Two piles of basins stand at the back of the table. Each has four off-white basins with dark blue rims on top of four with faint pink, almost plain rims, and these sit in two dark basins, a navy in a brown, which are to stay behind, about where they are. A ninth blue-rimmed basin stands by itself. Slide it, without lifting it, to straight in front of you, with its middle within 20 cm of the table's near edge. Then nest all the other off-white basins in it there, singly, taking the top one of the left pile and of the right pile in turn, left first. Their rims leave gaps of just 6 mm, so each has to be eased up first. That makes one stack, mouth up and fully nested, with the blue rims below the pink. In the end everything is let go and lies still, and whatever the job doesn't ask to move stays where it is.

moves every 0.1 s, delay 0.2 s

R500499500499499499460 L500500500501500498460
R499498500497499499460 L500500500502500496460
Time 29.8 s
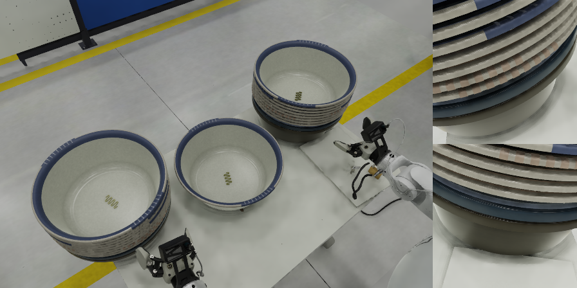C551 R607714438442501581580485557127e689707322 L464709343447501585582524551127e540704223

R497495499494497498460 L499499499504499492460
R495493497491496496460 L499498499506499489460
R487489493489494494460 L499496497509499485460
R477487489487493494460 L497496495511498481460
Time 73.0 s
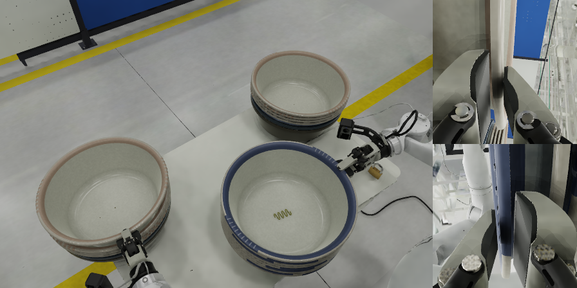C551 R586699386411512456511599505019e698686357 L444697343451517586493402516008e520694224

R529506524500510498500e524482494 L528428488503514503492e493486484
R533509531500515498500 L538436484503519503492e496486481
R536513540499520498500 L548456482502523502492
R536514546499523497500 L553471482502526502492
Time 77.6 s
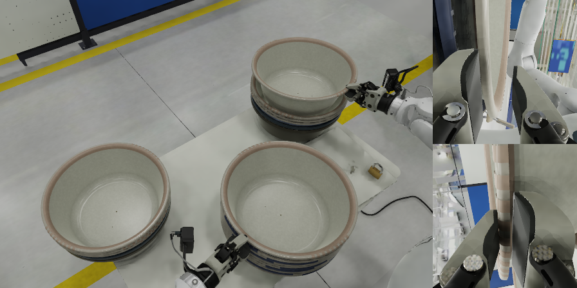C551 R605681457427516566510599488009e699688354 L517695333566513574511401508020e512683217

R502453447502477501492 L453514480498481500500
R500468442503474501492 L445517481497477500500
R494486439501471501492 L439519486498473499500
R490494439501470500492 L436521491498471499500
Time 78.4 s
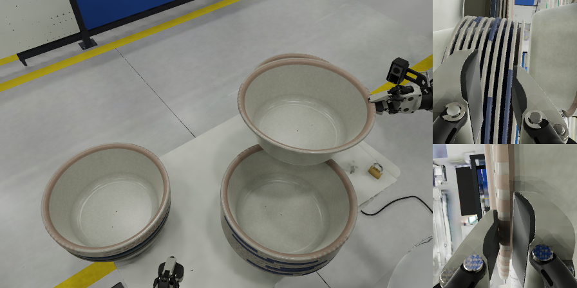C551 R598661408401513493513599498009e709675355 L469705325500514599502401514020e522685207

R474493459501479502492 L465516518500476499500
R476492464501482502492 L473513519500479500500
R483494476500488502492 L482511518499483500500
R489494484500492502492 L488508517499487499500
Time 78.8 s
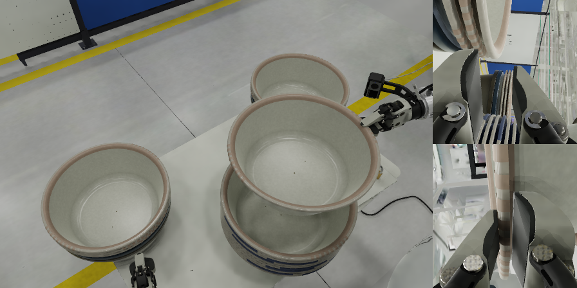C551 R589662390408513462513599503009e703676362 L451711331462514592497401514020e526693214

R495496494500496501492 L494504513500493500500
R498496498 L498502509500497500500
R499496500 L499504503
R500496499 L501504502
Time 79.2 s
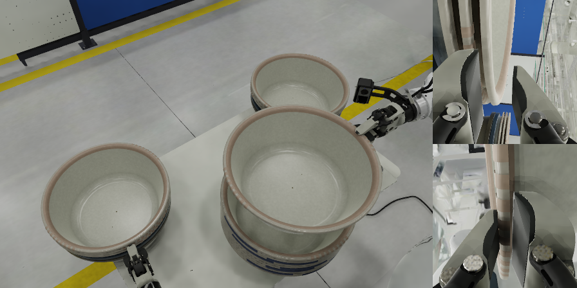C551 R586661386411512456512599504009e699677365 L447712336451514586494401512020e528697220

R500497500 L501505500
R500497500 L501505500
R500498500 L501505500
L502505500
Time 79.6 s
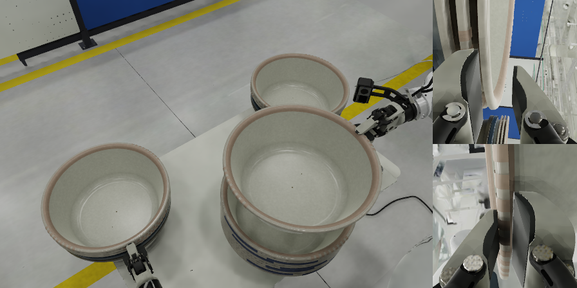C551 R586660386411512456512599504009e699677365 L446712337451514586494401512020e528698221

L501503500
L501502500
hold
hold
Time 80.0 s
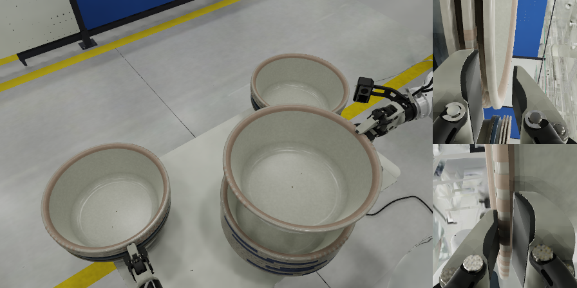C551 R586660386411512456511599504009e699677365 L447713337451515586494401514020e528698221

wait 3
R500504500 L498500504
R499509499 L496499507
R498523499500501499492 L494498510
R498532499500501498492 L493498511
R498541499 L494497509
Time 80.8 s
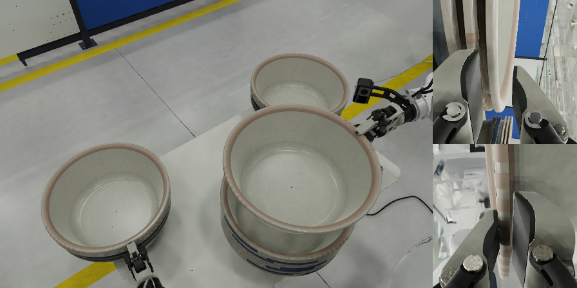C551 R586663386411511456510599505009e699678364 L446713339451515586494401514020e527698223

R498545499500500498492 L496496507
R499547498 L497495506
R500544498 L497493507
R500538499 L497493506
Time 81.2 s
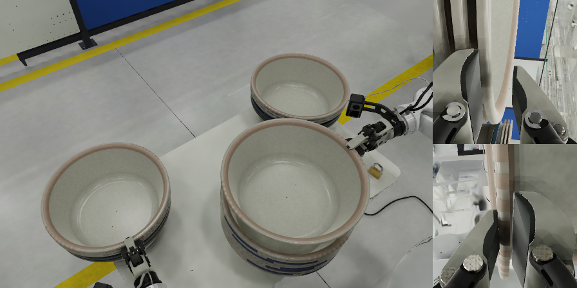C551 R585680386411513457512599506009e699681361 L444713342451516586493401514020e525698226

R500533499 L497494504
R500521498 L498487502500500501480
R500512498 L499478501501500501480
R504506501500500500514 L500453499502501501492
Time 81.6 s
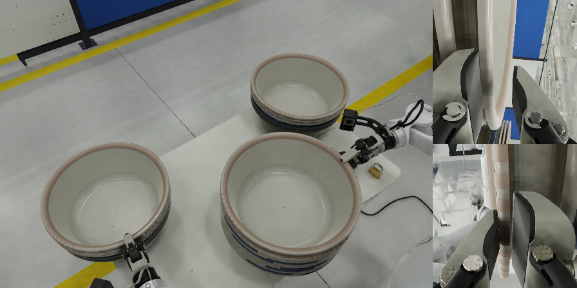C551 R585692386411513456513599505009e698684359 L444711343451517586493401515008e524697226

R507504503500500499512 L500436498502501501492
R516504510499502499509 L509419495503505503492
R523503515500505499500 L520413491503510502492
R529508525500511498500e525482492 L533416487503516503492e490484484
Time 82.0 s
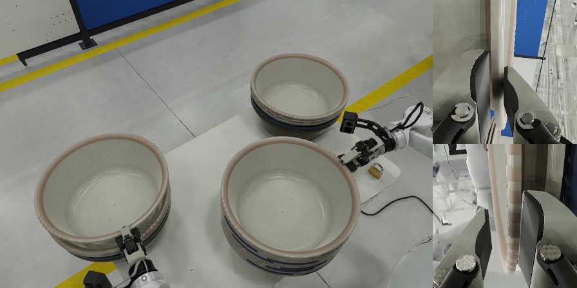C551 R588692387411512457511599505020e700683358 L446691342454517587492401515008e521694223

R532510531500515498500e528480489 L540422484503520503492e491484484
R536517540500519497500 L548442483502524502492
R536519547499523497500 L553457483502526503492
R534523555499527497500 L558480488501528501492
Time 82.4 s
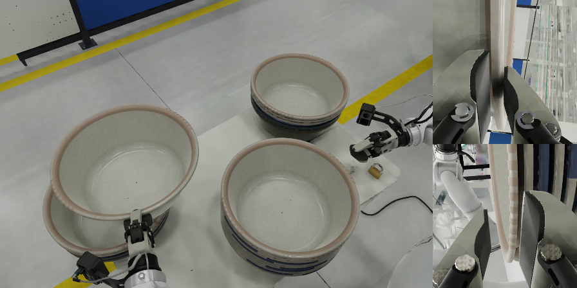C551 R599693401404512476511599503020e708678354 L464662337482514597498401514008e517687217

R531524559499529498500 L561492492501530501492
R525525561499530499500e498516485 L561498497500530501492
R519525560499530499500e491523488 L560498502500530500492
R510522555498529500500 L558497507501528500492
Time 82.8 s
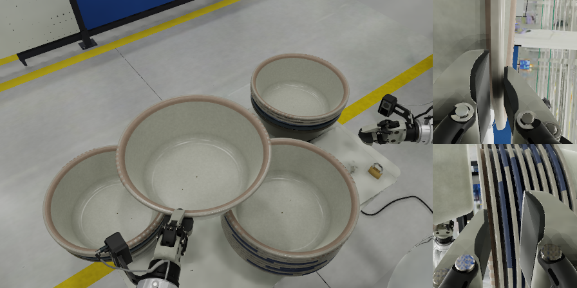C551 R611701427403513518513599498020e712679349 L490658333525514596505401513008e513681213

R504519552499528500500 L555496510501525501492e481492521
R496518541500524500500 L548496511501521500492e483497525
R492516533499521500500 L541494512501518500492
R489512523499517500500 L527494509501513501492
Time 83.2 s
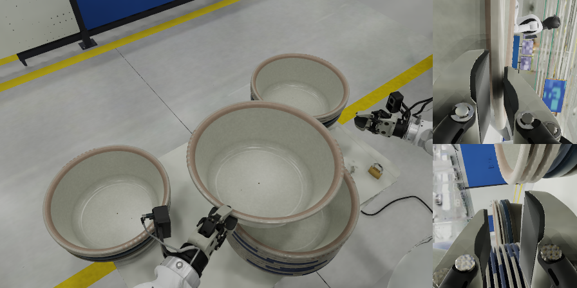C551 R614709449419513557510599492020e705688346 L513659336559514580508401511008e507677218

R488508517500513500500 L517493506502508501492
R490506509500508499500 L507494503502503500492
R493504505500504499500 L502496501
R496502502 L500496500
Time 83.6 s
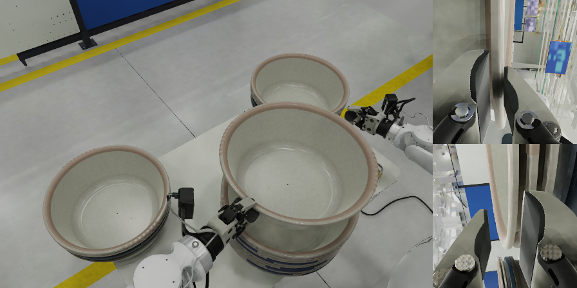C551 R611712458432513572508599490020e698694347 L522658339568514572510401509008e503676224

R498503500 L500496500
R500504499 L500496500
R500504499 L500496500
R500504499 L500497499
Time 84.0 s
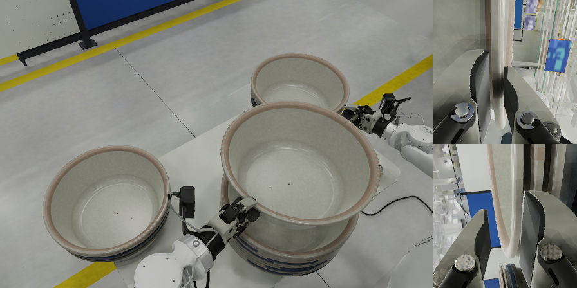C551 R610711458433512573507599490020e696695347 L522658339568514572510401509008e503676224

R500503499
R501502499
R501502499
hold
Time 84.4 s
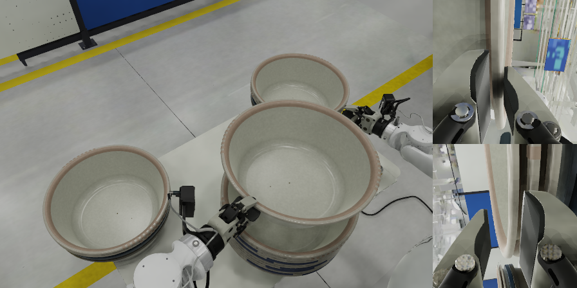C551 R610712458433513573508599490020e696695347 L522657339569513572510401508008e503676224

hold
hold
R497499503 L501505499
R493499506 L501510499
R491498509 L501521497499500501492
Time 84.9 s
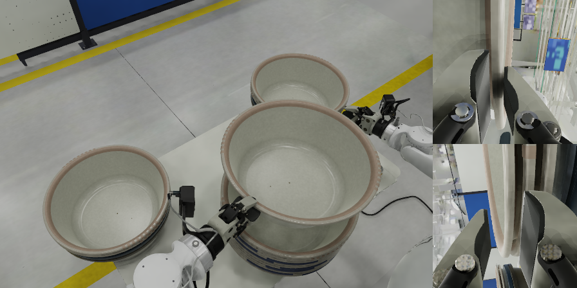C551 R610713458433514573509599490020e696695348 L522657339569512572510401508008e504676224

R490499509 L501530496
R492497507 L501539496
R493495505 L501544497498500500492
R494494505 L501546498
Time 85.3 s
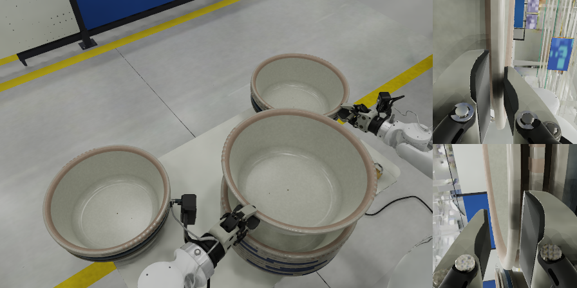C551 R607712461433514573509599490020e693696350 L522668337568513572512401507008e506678221

R494493505 L501544499
R495493504 L500538499
R495495503 L501532500
R497487502500499501480 L501520500
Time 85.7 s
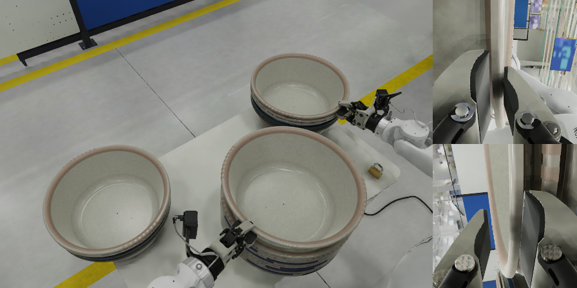C551 R605711463433514573509599489020e691695351 L522685337569514571512401509008e509682220

R498478500500499501480 L501511500
R499454499501499501491 L498505497499500500514
R500437498502499501492 L495503494499500500512
R502420488503494502492 L486503489499497500509
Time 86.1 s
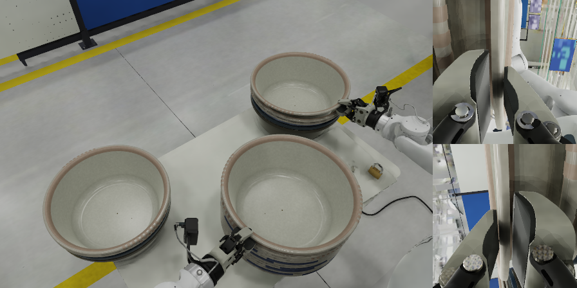C551 R604705463432517572510599487009e693694353 L522690336569514571511401509010e511683219

R503413478503490502492e517484504 L478503485499495501500
R503414464504484502492e520482502 L468508481499490501500
R503419455503480503492 L461512479499485500500
R502437447503477501492 L451519480498480499500
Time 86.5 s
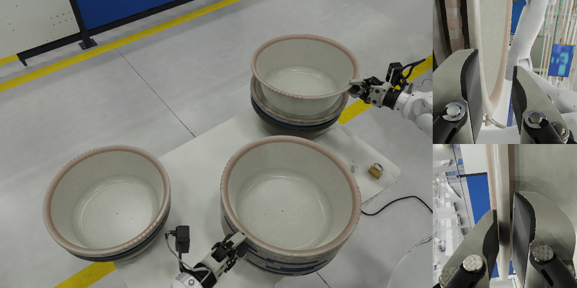C551 R605674453422514561510599489009e700687354 L513689331563513577511401508020e512681214

R500451443503474501492 L444522482497476500500
R494474439501471500492 L439525487498473500500
R491488439501471500492 L436528491499471499500
R485496440501470501492e502490506 L436530499499470499500
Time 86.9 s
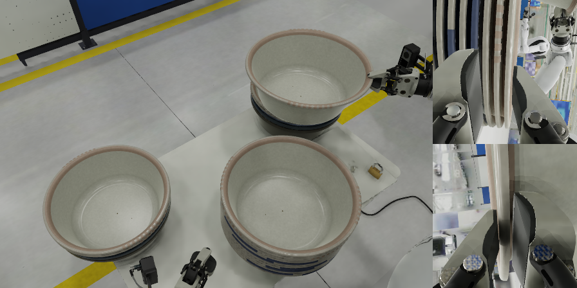C551 R603655428404513526512599495009e708678355 L490696325534514593508401512020e518681207

R480497442500470501492 L438530504499470499500
R476497446500473501492 L445527510499471499500
R475494450501475501492 L452527514499472499500
R476494457501479501492 L464523518500476500500
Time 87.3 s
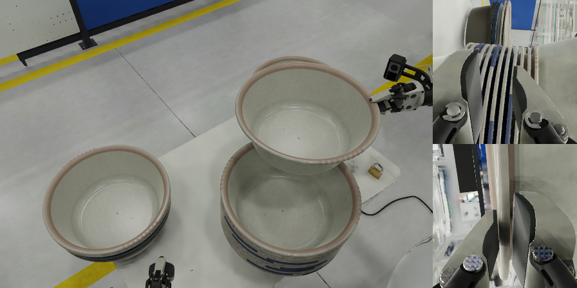C551 R596655403402513483513599500009e707674359 L463707326489514598500401515020e525688209

R477493464501482502492 L472520520500478500500
R483494475501487502492 L481515519500483499500e512522527
R488494484500492502492 L489511518500487499500e510518525
R495494493500497501492 L493506513500492500500
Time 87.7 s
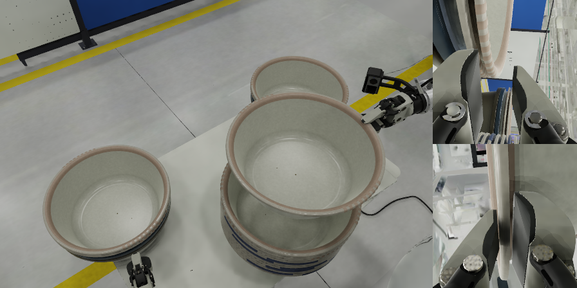C551 R587655387410513459512599504009e701674365 L449715333458514590496401514020e529696218

R499496497 L498503510499497500500
R500496499 L498503504
R500496500 L501503502
R500496500 L501504501
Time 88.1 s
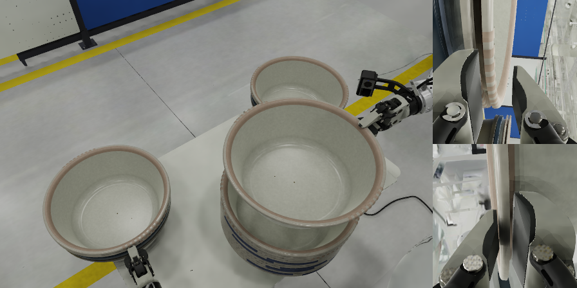C551 R586655386411513456512599504009e699675366 L447715337451514586494401513020e530700223

R500496500 L501503501
R500497500 L501503501
L501503500
L501502500
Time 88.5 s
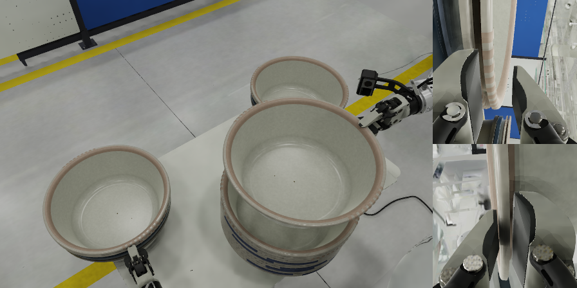C551 R586654386411512456512599504009e699675367 L447716337451514586494401513020e530700223

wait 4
R500505500 L498500503
R499510500 L496500507
R499523499 L494499510
R498532498500500498492 L494499511
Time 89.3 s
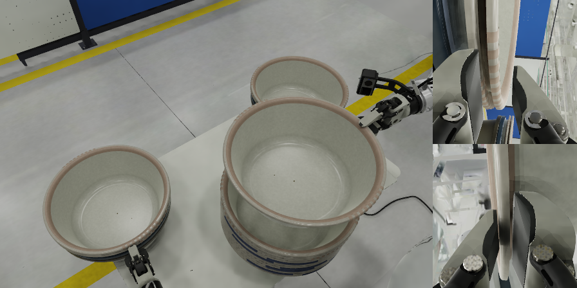C551 R586655386411512456511599505009e699675366 L446716338451515586494401514020e530700224

R498541498 L495497509
R498545499 L496495507
R499547498 L496494506
R500546498 L496493506
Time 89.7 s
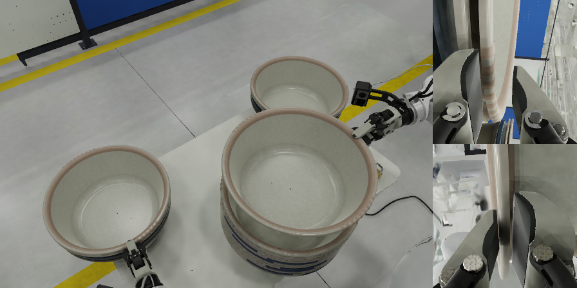C551 R585669386411513457512599506009e699678363 L444716341451515586494401514020e528700228

R500539498 L496493505
R500533498 L497494504
R500521498 L498487502501500500480
R500513498 L498479500501500500480
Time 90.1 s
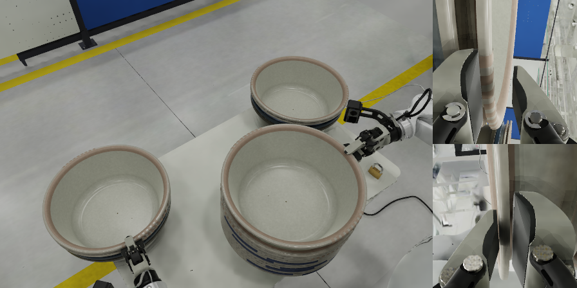C551 R585684386411513457512599505009e699682361 L443715343451516586494401514020e527700229

R504507501500500499514 L498457499501500501492
R508505503500500499512 L499440498502500502492
R516504510500502499509 L508421496503504503492
R522504515500505499500 L516415493503508502492
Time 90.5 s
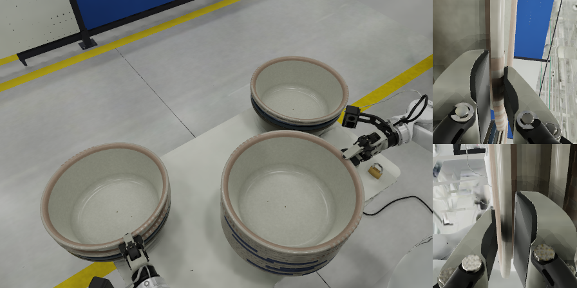C551 R586686386411513456512599505019e700682359 L444703343451517586492401515008e525698227

R529509524500511498500 L529411488503515503492e488486486
R532514531500515498500 L539413484503519503492e486483485
R535521539499519498500 L547423482503523503492
R536525547499523498500 L554434483502526503492
